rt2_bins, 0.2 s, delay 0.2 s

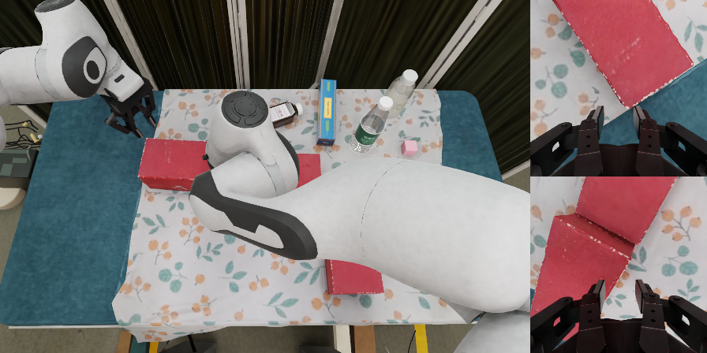R 510 106 144, 7 24 -97, -88 -45 -17, 35. L 642 314 136, -15 -16 -98, -82 57 3, 35. Camera 222 -9 852, 38 0 -93, 4 -100 1

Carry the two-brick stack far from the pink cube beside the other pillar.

0 123 140 127 124 113 152 150 133 115 126 126 131 103 151
